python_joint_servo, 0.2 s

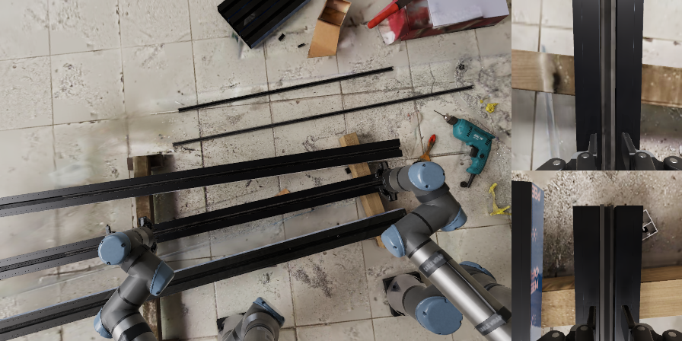R joints -68 -89 -124 -57 91 112, 441 -293 125, -1 2 -100, -100 0 1, 27. L joints -51 -93 -117 -59 91 -51, 443 523 140, 0 2 -100, 100 0 0, 27. Camera 487 147 1198, 9 -2 -100, -23 -97 0
right.servo_j([-1.195, -1.561, -2.161, -0.990, 1.592, 1.947])
right.gripper.move(0.027)
left.servo_j([-0.896, -1.627, -2.043, -1.030, 1.584, -0.897])
left.gripper.move(0.027)

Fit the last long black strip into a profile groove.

right.servo_j([-1.194, -1.528, -2.130, -1.051, 1.590, 1.948])
right.gripper.move(0.026)
left.servo_j([-0.896, -1.602, -2.012, -1.086, 1.584, -0.897])
